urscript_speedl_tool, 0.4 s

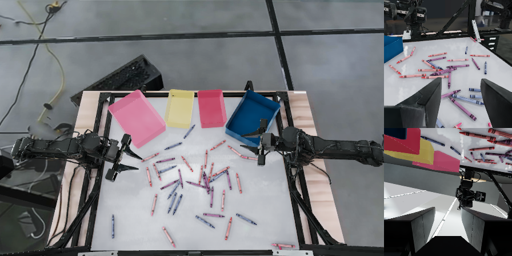R 213 866 340, -96 21 18, -14 19 -97, 36. L -211 860 243, 95 17 -27, -27 1 -96, 36. Camera 1036, 0 91 42, 100 0 0

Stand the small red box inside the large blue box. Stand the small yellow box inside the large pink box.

speedl(in_tool([0.048, -0.127, 0.062, -0.36, 0.72, -1.04]), a=5) # right
rq_move(173) # right
speedl(in_tool([-0.041, -0.214, 0.004, -0.17, -0.80, 0.92]), a=5) # left
rq_move(172) # left
